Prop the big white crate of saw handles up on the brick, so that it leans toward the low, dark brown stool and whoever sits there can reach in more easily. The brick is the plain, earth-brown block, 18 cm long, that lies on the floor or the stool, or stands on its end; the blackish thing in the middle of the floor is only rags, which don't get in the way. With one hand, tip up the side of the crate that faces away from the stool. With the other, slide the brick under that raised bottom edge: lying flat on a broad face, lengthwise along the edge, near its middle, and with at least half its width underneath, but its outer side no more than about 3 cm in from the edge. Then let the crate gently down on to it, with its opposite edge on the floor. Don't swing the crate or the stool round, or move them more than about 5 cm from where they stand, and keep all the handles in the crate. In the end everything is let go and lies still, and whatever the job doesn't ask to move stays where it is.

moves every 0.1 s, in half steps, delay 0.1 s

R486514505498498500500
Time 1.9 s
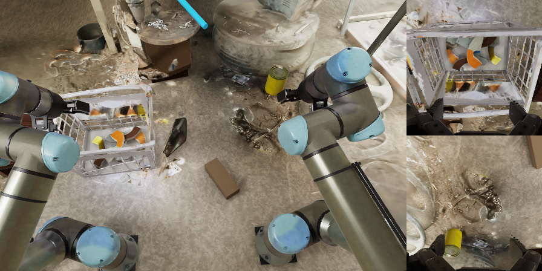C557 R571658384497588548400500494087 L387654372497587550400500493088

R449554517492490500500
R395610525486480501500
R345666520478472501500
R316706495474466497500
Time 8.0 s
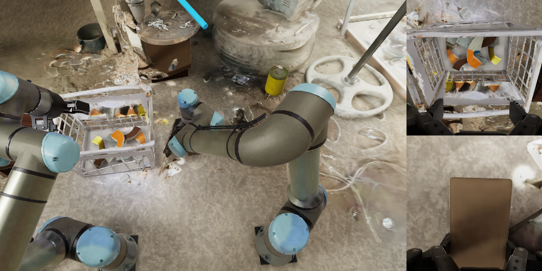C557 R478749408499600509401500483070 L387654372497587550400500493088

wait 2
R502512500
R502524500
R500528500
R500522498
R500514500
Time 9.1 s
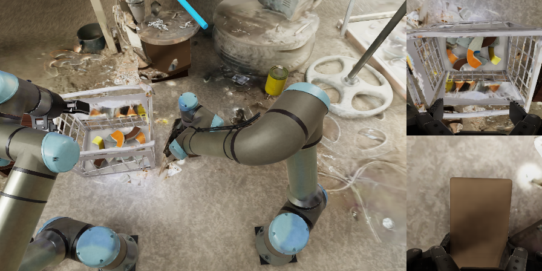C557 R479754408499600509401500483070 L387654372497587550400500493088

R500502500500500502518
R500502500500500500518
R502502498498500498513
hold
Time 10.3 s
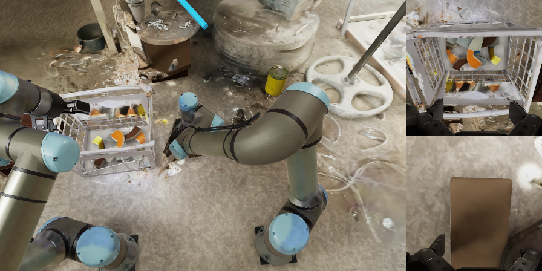C557 R479754408499600508401500483087 L387654372497587550400500493088

R503398472516500505500
R507394444532500506500
R512392419544500508500
R512390423544500508500
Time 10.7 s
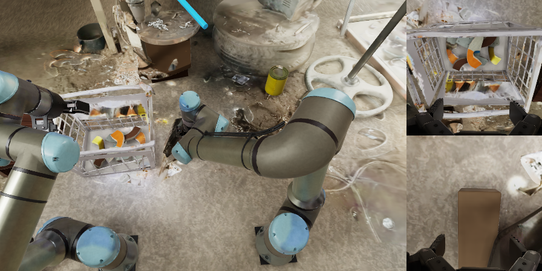C557 R480737401497598520401500483087 L387654372497587550400500493088

R508430452528500507500
R501468480512500503500
hold
hold
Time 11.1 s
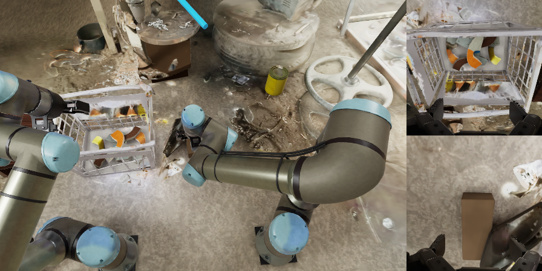C557 R482726393494593535401500483087 L387654372497587550400500493088

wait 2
L511508513498500500500
L538530546490498499500
L583564590482494499500
L624598622474490501500
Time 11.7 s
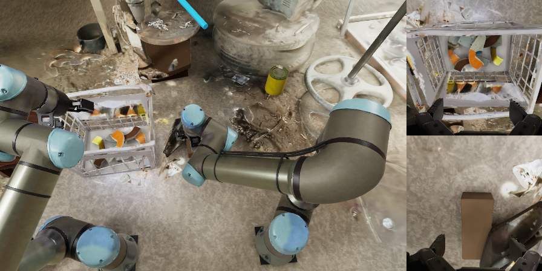C557 R481726393494593535401500483087 L391657377497588546400500492088

L657626628472488505500
L672642615472488507500
L671642589477490511500
L645624563483492511500
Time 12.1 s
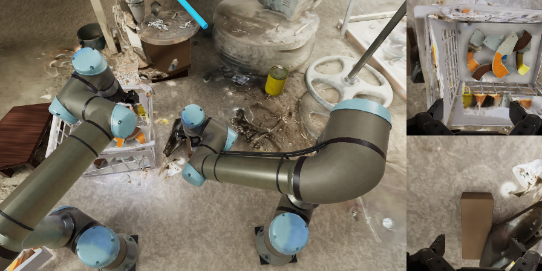C557 R481726393494593535401500483087 L419680398491595530401495486088

L596584535490494509500
L543540516496498504500
L510508503
hold
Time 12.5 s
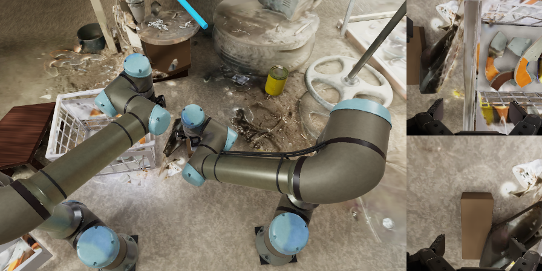C557 R481726393494593535401500483087 L435694404486596524402489483088

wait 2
R498504502
R492516506506500500500
R487530511514498499500
R483546513522498499500
